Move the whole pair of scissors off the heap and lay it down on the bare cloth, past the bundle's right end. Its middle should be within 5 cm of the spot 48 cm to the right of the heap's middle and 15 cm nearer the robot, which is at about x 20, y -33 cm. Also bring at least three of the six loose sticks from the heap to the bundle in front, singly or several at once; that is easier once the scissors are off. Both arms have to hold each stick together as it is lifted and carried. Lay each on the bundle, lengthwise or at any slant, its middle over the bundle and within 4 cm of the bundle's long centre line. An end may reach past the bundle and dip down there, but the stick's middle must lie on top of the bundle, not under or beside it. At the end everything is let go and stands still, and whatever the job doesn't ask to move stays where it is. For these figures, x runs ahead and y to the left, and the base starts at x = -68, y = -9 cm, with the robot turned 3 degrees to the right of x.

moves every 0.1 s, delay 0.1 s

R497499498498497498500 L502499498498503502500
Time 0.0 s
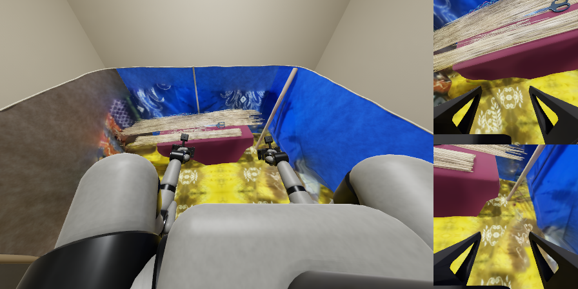C546 R585659384514566574598479500089e574606267 L448656388491564576598520495089e454605269

R495496496497493496500 L503498495497506504500
R490493495495488494500 L506496492494511506494
R492491492493485492500 L506494491493514508494
R490490492492483491500 L505493491492515509493
R491486495493483490500 L505492491492515510500
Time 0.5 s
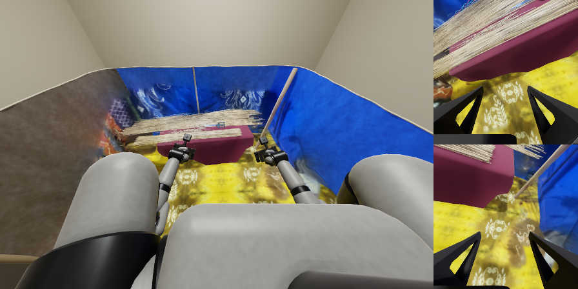C546 R578659381506571570595475517089e579604265 L451655385497569572595525480083e448603268

R492487495493484490500 L505492491492516510493
R491488494493484491500 L505492491493516509495
R491488494493483491500 L503492490493515510493
R491487494493483490500 L504492490492515510500
R492486495494484490500 L505491491492515509493
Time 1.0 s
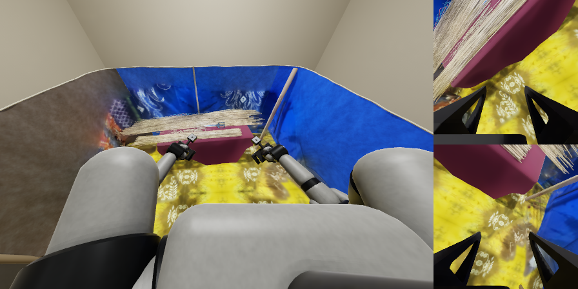C546 R569655376495582558579468553089e591594269 L456652379505580560579533448071e435593271

R492486496494484491500 L503490493493515509500
R492487495493484491500 L504490492493515510493
R492486496493484491500 L504491491493515510500
R492485497494484491500 L505490492494515509493
R493486497494484490500 L504490493494515509500
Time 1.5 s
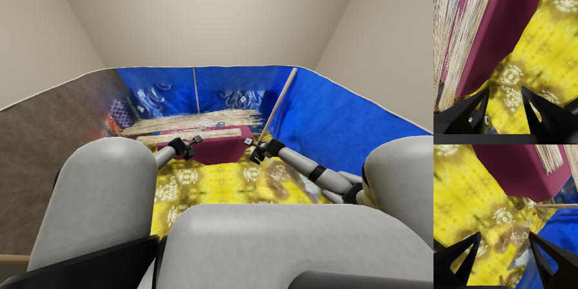C546 R560651371491590543554468578089e598582276 L459649374507589546556534425059e427581276

R493488496493484490500 L506490493493515509494
R492487496493484491500 L507490494493516508500
R491485498494483492500 L506489495494516508493
R492486499495485492500 L503492495494514509495
R497490501497491495500 L502494497496509506500
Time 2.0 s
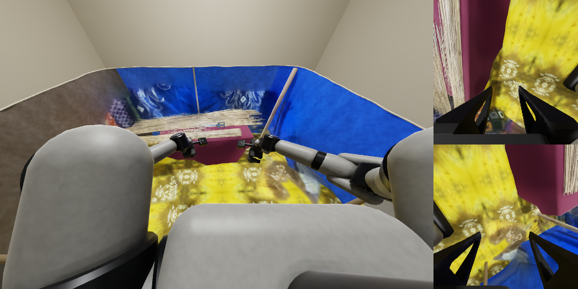C546 R553647366494596527523475594089e599570284 L464645369505595532529529409047e425569281

R496492502498492496500 L503495498497508504496
R494494499497491496500 L503497497497508504500
R492493499497492497500 L503498496497508504500
R494492502498493497500 L501497498498506504500
R496494502499495497500 L501498498498505503500
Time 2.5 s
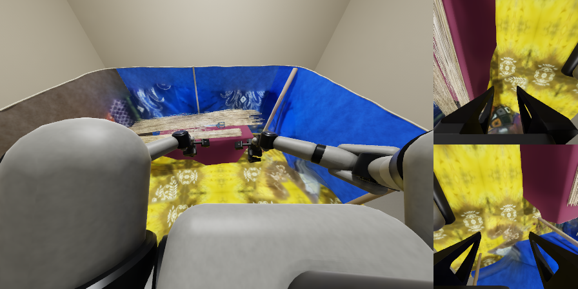C546 R551645364497598520507480598089e598564288 L465642367501597525514525404042e425564284

R496495500499495498500 L502499497498505503500
R495495499498494498500 L503499497497506503500
R496495500498494497500 L503499497498506502500
R498496502500497498500 L501499500500504502500
R499497503 L502500500
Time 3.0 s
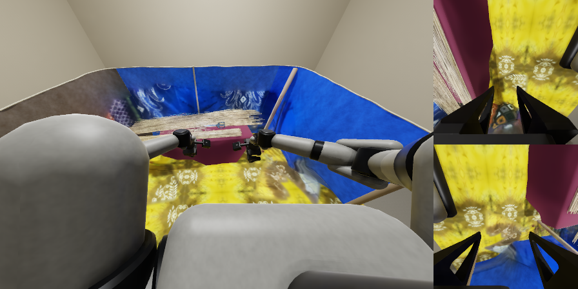C546 R549644363499599516498484599089e597561290 L466641366499598521506521403042e425561285

R500498502 L502501499
R501498502
R501498502
R501498502 L501501499
R501498502 L501501499
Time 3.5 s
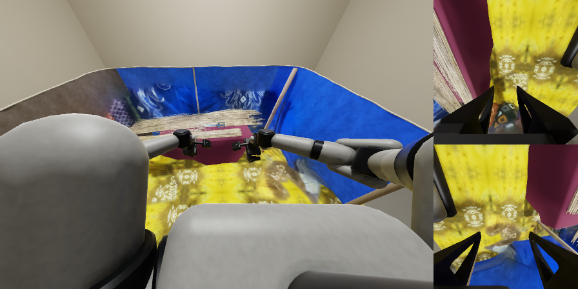C546 R549643363500599516498484599089e597561290 L466641366498598522504522402042e425561286

R501499502
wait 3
B504502501
B509503501
B514505500
B517507500
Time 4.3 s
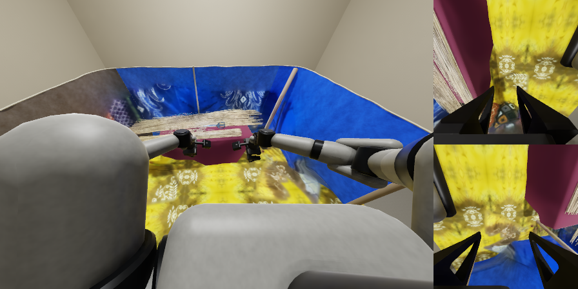C546 R549643364500599517497483599089e596561291 L466641366498598522504522402042e425561286

B518507501
B518508500
B518507500
B518507500
B518507500
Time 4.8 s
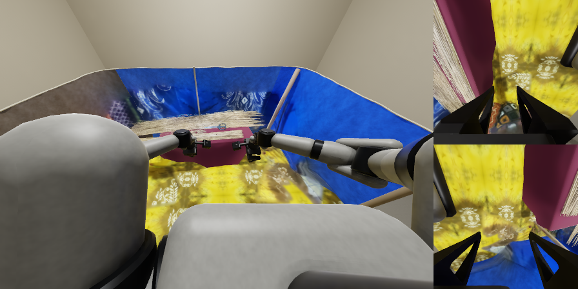C546 R549644358499599517496483599089e597561285 L466642360498598522505522402042e426561279

B518508500
B518508500
B518508500
B518508500
B518507500
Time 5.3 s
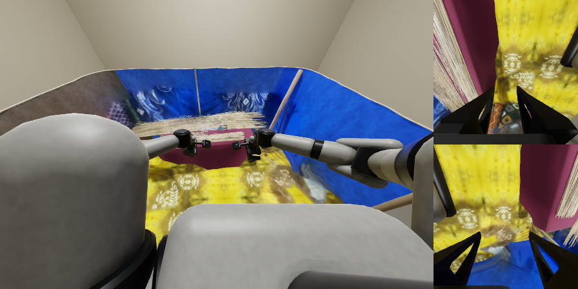C546 R548641364500599517497483599089e596558291 L465639366498598522505522402042e425558285

B517507500
B517507500
B517507500
B518508500
B518508500
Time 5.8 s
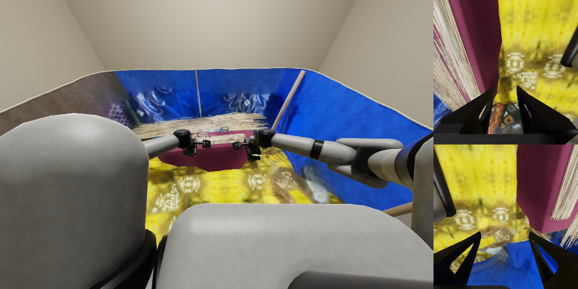C546 R547641365499599517496483599089e595558292 L464639366498598522505522402042e424558286

B518508500
B518508500
B518507500
B518507500
B518507500
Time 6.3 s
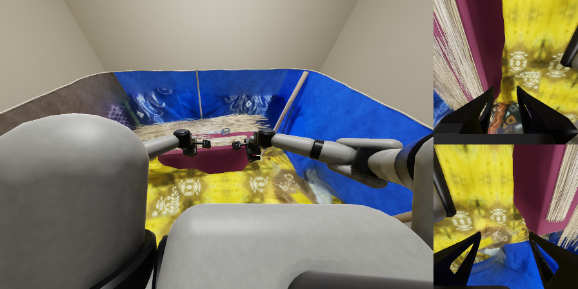C546 R548643364499599517496483599089e597560291 L465641365498598522505522403042e425560284

B518507500
B518508500
B518508500
B518508500
B518507500
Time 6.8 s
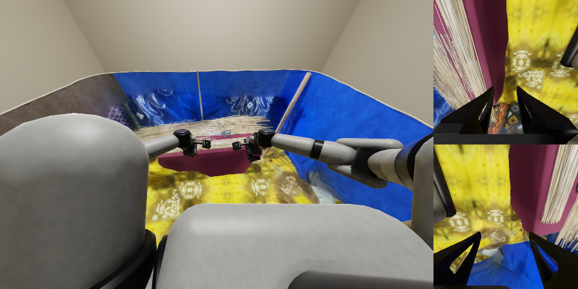C546 R545639363499599517496483599089e594557290 L462638364498598522505522403042e423557283

B518507500
B518507500
B518508500
B518508500
B518508500
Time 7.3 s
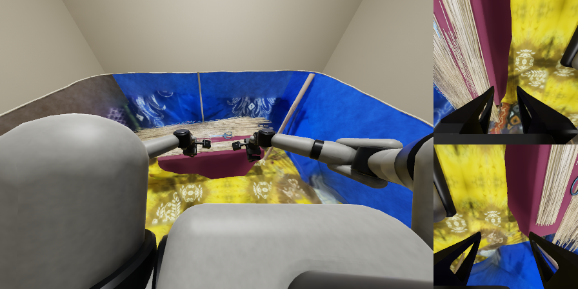C546 R548641364499599517496483599089e597559291 L465639365498598522505522403042e425559284

B518507500
B518507500
B518507501
B518507501
B518508500
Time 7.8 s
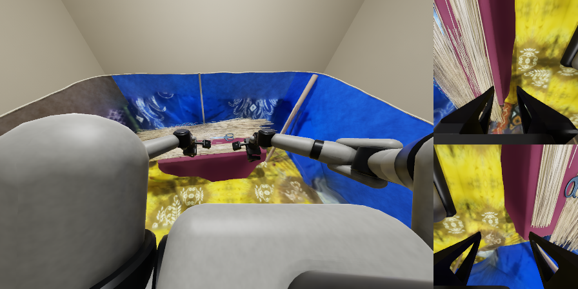C546 R548641365499599517496483599089e597558292 L465639367498598522505522403042e426558285

B518508500
B517508500
B517508500
B517507500
B518507500
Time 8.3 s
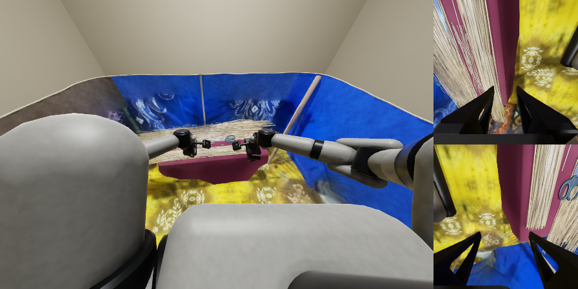C547 R544643363500599517497483599089e593561290 L462641365498598522505522402042e421561284

B518507500
B518507500
B518508500
B518508500
B518508500
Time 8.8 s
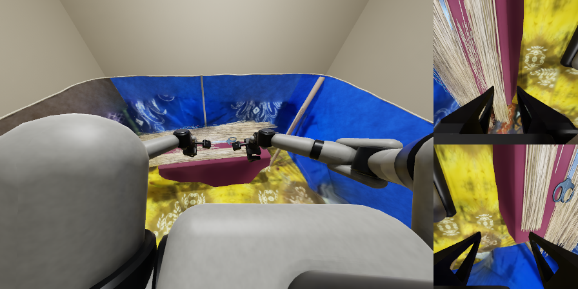C546 R548640365500599517497483599089e596558292 L465638367498598522504522402042e424557286

B518507500
B518507500
B518507500
B518508500
B518508500
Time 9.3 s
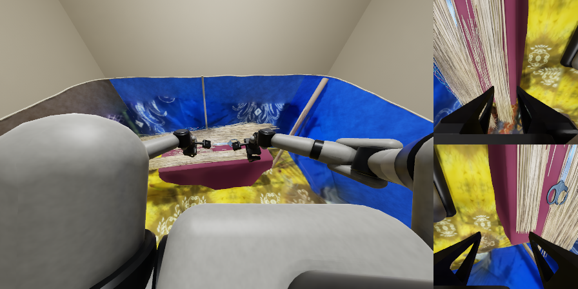C546 R548642366499599517496483599089e596560293 L465641368498598522505522402042e425560287

B518508500
B518507500
B518507500
B518507500
B518508500
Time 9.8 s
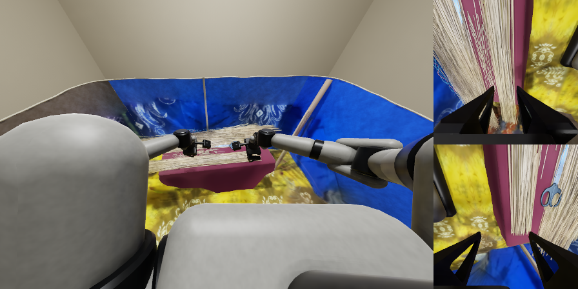C545 R549639367499599517496483599089e598557294 L466637369498598522505522402042e426557288

B518508500
B518508500
B518507500
B518507500
B518507500
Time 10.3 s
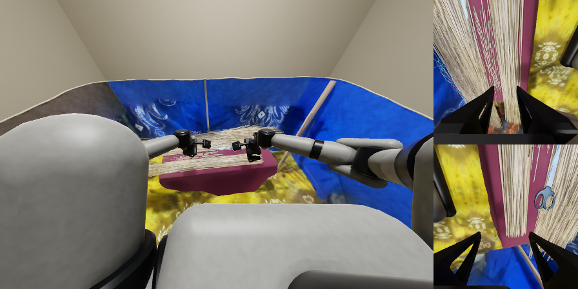C546 R544641365499599517495483599089e593559292 L461639365498598522506522403042e422559284

B518507500
B518508500
B517508500
B517508500
B517508500
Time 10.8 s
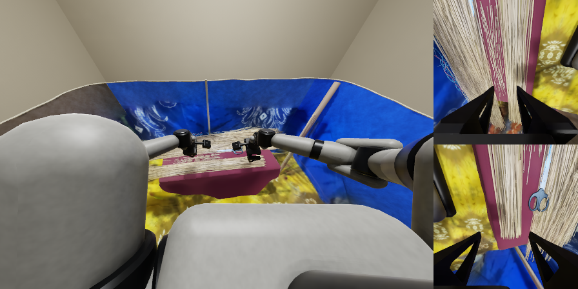C547 R550641364499599517495483598089e599559291 L467639364498598522506522403042e428559283

B518507500
B518507500
B518507500
B518507500
B518508500
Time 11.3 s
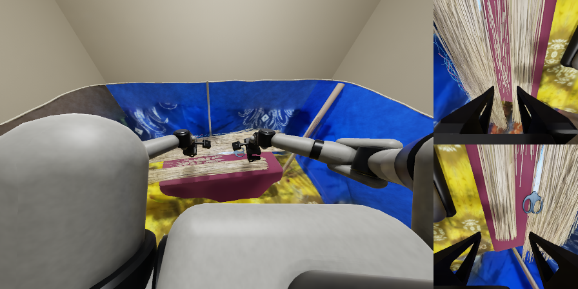C546 R541641364499599517495483599089e590559292 L458640365498598522506522403042e419559284

B518508500
B518508500
B518507500
B518507500
B518507500
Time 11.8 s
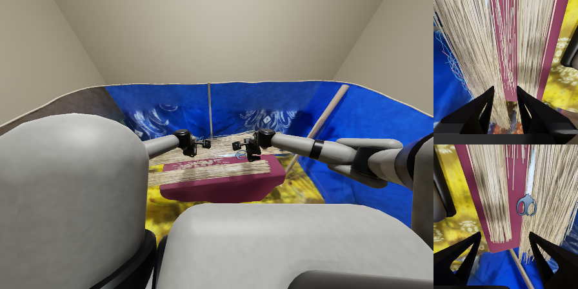C546 R551640364499599517494483598089e601558292 L468638364498598521507522403042e429558282

B518508500
B518508500
B518508500
B518507500
B518507500
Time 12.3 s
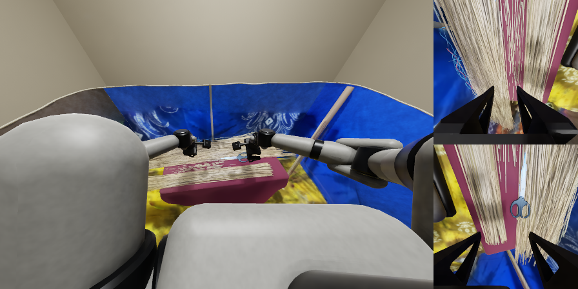C546 R547641365499599517496483599089e596559292 L464639365498598522506522403042e424559284

B518507500
B518507500
B518508500
B518508500
B518508500
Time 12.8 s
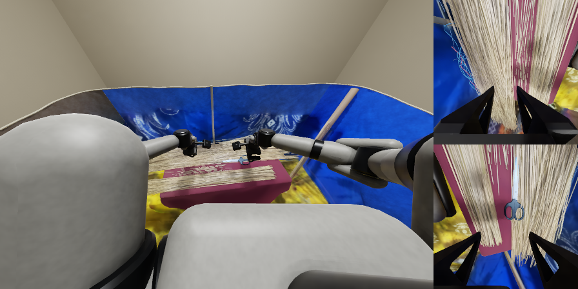C547 R544637362499599517495483599089e593555289 L461636363498598522506522403042e422555282

B518508500
B518507500
B517507500
B517507500
B517507500
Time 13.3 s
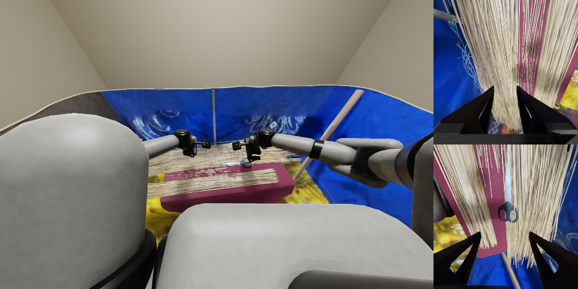C547 R545641365499599517494483598089e595559293 L462640365498598521507522403042e423559283

B518508501
B518508500
B518508500
B518507500
B518507500
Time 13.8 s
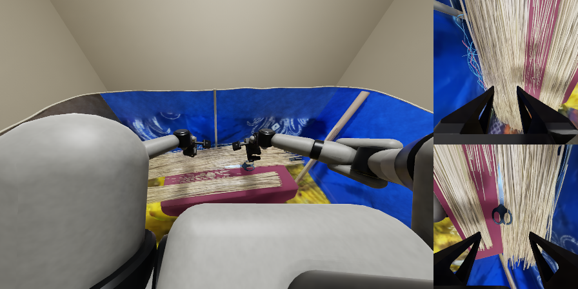C546 R545642365499599517495483599089e594560292 L462640365498598522506522403042e423560284

B518507500
B513506500
B509504500
B505502500
hold
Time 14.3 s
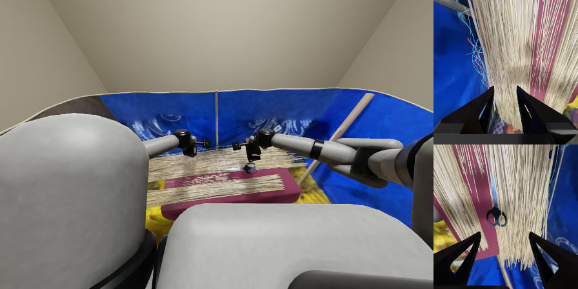C546 R547639368499599517495483599089e596557295 L464637368498598522506522403042e425556287

hold
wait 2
R496509496499499500487
R492518493499498500487
R486528490498497500466
R482536485497497501474
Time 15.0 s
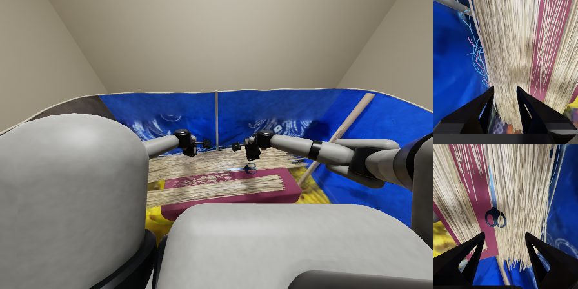C546 R546642368500599517494483598069e595558295 L464637368498598522506522403042e425556287

R482536485497497501486
R489521490
R492518496499499500491
R495520499500499500490
R493521499500499501495
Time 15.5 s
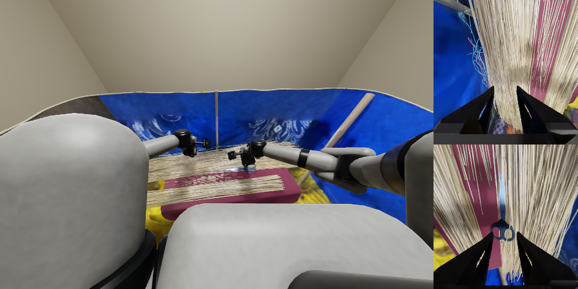C546 R542653363500599513491487599043e591564296 L464637368498598522506522403042e425556287

R493519496
R495514499
R496508500
R496507501
R497507501
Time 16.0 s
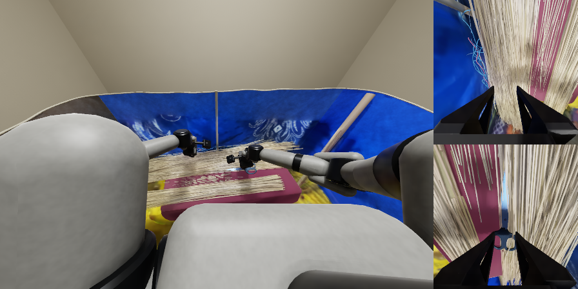C546 R541661363499599513490487599037e588569295 L464637368498598522506522403042e425556287

R497508501
R497509500
R497509501
R497507500
R497504500
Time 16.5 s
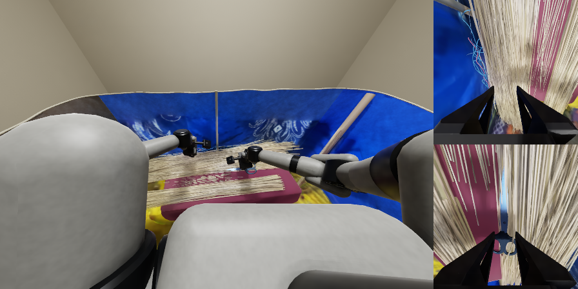C546 R541664363499599513490487599037e586571296 L464637368498598522506522403042e425556287

R497502500
R498501500
R498501500
R498501500
R498501500
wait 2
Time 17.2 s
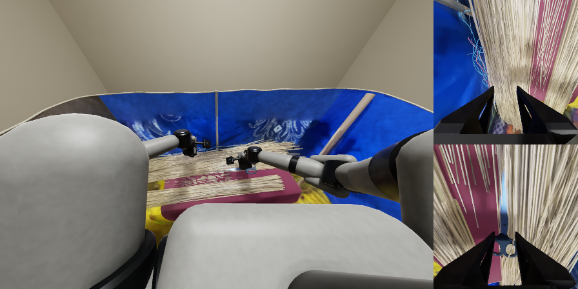C546 R540665363499599513490487599037e586571296 L464637368498598522506522403042e425556287

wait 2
R499503499499500500494
R497505498499500499494
R497507497499500500493
R497508497
R500509497
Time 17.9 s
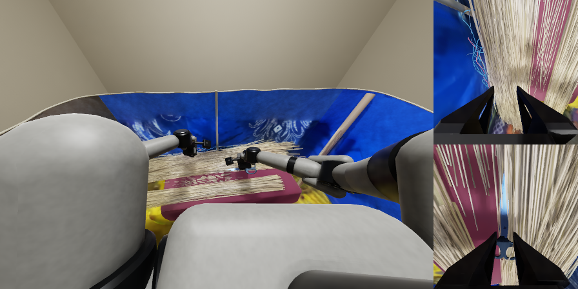C546 R539667363499599512490487599029e584572296 L464637368498598522506522403042e425556287

R501508498
R499507499
R499505499
R499502499500500500494
R499500500500500500494
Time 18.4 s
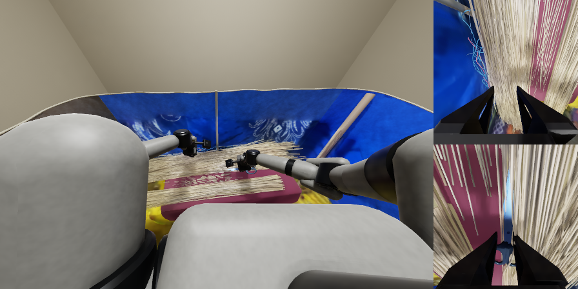C546 R540671362499599512490488599028e583574295 L464637368498598522506522403042e425556287

R499500501500500500488
R500500500500500500488
R500500500500500500490
R500500500500500500494
R500500500499500500494
